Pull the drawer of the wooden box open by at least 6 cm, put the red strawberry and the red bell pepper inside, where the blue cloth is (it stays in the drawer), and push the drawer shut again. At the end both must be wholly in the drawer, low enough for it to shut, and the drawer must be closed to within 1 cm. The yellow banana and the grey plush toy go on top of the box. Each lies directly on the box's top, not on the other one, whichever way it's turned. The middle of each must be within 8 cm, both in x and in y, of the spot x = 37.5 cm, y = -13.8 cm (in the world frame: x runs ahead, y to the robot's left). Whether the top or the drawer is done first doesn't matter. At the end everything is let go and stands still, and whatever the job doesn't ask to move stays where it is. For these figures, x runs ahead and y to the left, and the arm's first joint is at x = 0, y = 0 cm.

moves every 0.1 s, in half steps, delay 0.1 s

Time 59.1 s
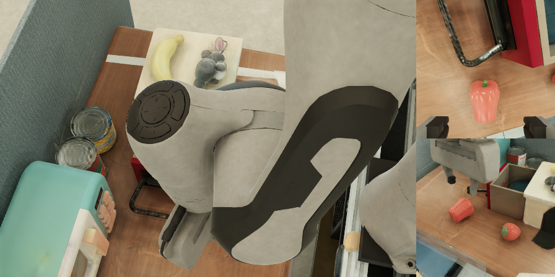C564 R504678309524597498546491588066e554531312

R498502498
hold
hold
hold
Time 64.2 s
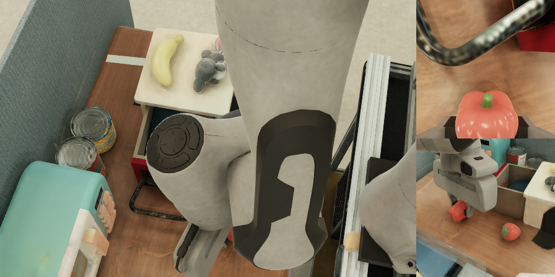C564 R507695308525597497545491589041e534539316

R500498500500500500506
hold
R496476501
R490454502
R495418507496472499500
R498388510489446496500
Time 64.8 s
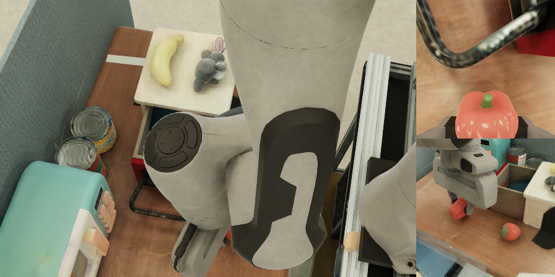C564 R506691308525597498542491590041e540537315

R502374524485420494500
R504370536481404493500
R501384546478396491500
R496400551474392488500
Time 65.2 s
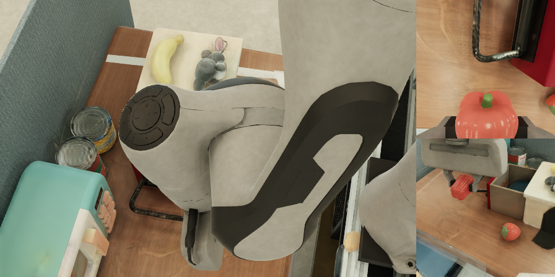C564 R505673312529596504497497600041e557530312

R481422560471392484500
R466438568471392480500
R448458581470390478500
R437472589470390474500
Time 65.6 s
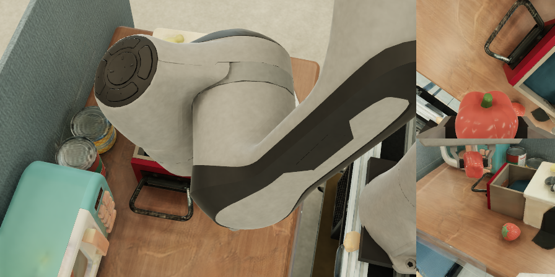C564 R501661321532594509444512582041e568528311

R426494594469394472500
R418514596467398469500
R425540578471416470500
R435558565476434473500
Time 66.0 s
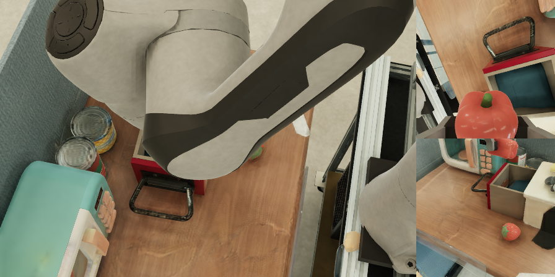C564 R491656334535593514413527540041e562529314

R461572538484458478500
R483578519489476483500
R493562507492488489500
R495544505495492495500
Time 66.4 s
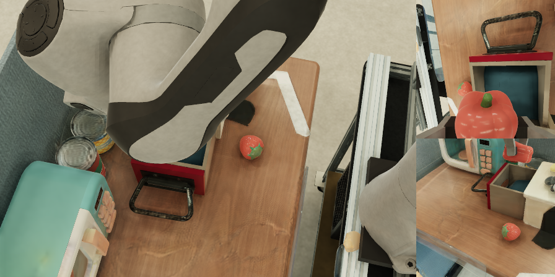C564 R488663338540590515410536525041e552532318

R495528505495494497500
R493520507496496499500
R495530507
R499544506
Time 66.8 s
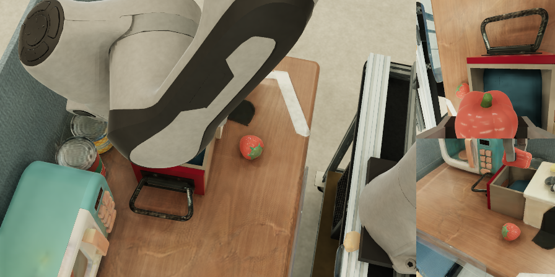C564 R487665338540590515410536524041e549533319

R505556503
R510566502
R514568502
R516568502
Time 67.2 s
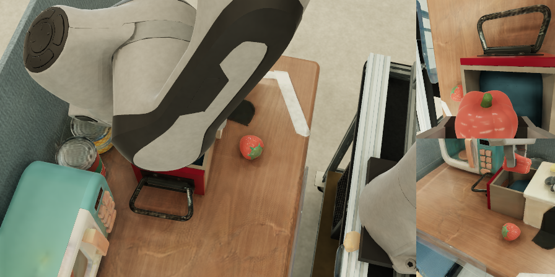C564 R488670338540591515409536522041e545534320

R516562500
R516556500
R514542500
R512530500
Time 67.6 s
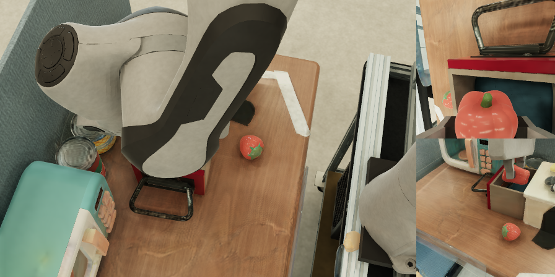C564 R489677338540590514410537521041e541536322

R510520500
R508516501
R508514501
R506512499
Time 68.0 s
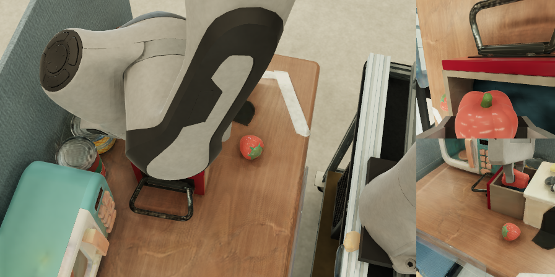C564 R489678338540590514410537522041e539537322

R504508499
hold
hold
hold
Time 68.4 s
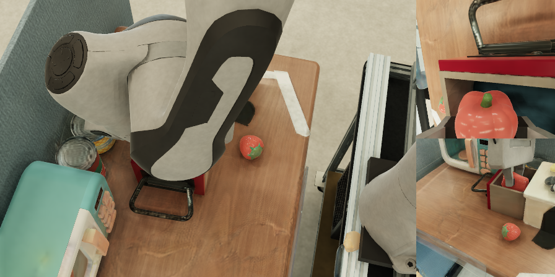C564 R490679338541590514410537522041e539537323

hold
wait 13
R500498500502498500514
R500498500502498500511
R500498500500500500508
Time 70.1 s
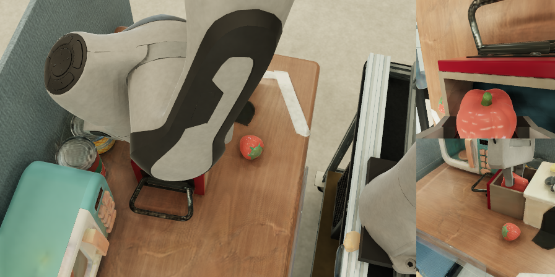C564 R490679338541590515410537522053e539537323

hold
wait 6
R498478500
R494458501
R498434498500506500500
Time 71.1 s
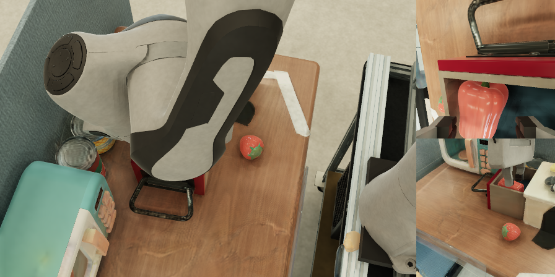C564 R489678339540590515410537522052e541536322

R501416494498512502500
R532410487497536507500
R564410480496556511500
R597426483498578512500
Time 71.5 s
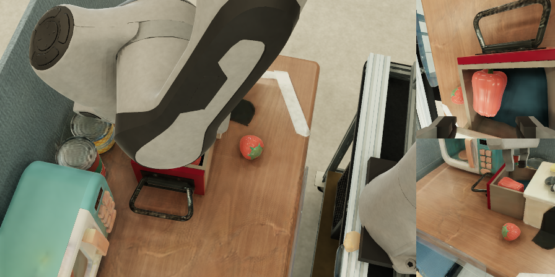C564 R490667339540591510413535535052e550533319

R617440486500590512500
R626456493500598510500
R623466499497602509500
R616474506497604507500
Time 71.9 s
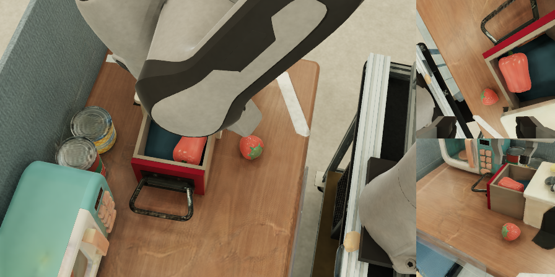C564 R505659339537593492437531571052e567529315

R609480512495604505500
R598484519492604503500
R589488527488602504500
R571494538485598506500
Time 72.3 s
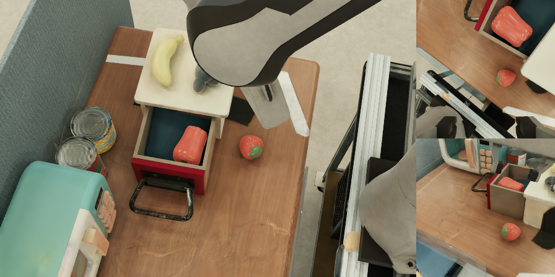C564 R519656344527593474481532593052e580528311

R554498546481596509500
R523514543480578515500
R496528539481562523500
R468566515486538526500
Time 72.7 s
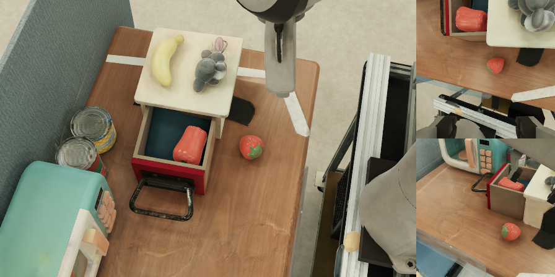C564 R525655352506591459519539590052e584529312

R453602495492520528500
R460626474495506517500
R472636462497498507500
R487618466
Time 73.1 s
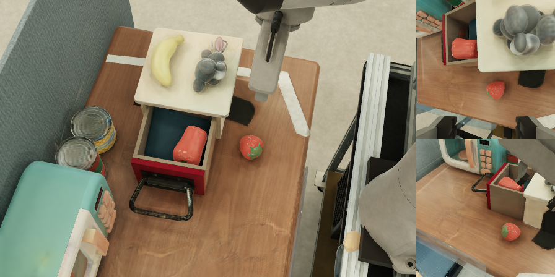C564 R518666350488589456521546586052e575529319

R496596476501496496500
R497562492
R494536501
R493520505
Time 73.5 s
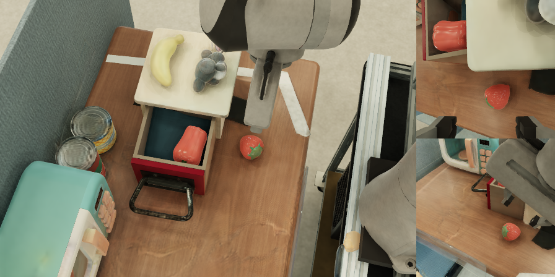C564 R518677346490589455521546586052e562530325

R493514505
R494514503
R496514503
R498514502
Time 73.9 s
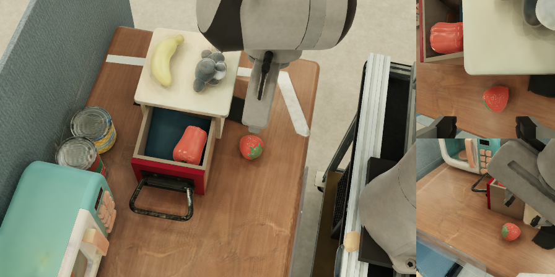C564 R517677347489589456521546586052e560530325

R498514502
R498510502
R498506502
hold
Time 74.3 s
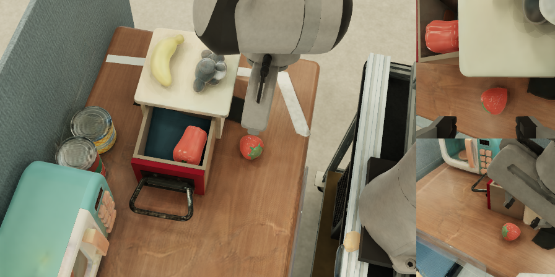C564 R517679347491589456520545587052e558531326

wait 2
R502496500
R502496500
R502496500
R502496500
R502496500
R502496500
R502496500
R502496500
R502496500
R502496498
R502496498
R500496498
R499508496510500498509
R501520492522500497509
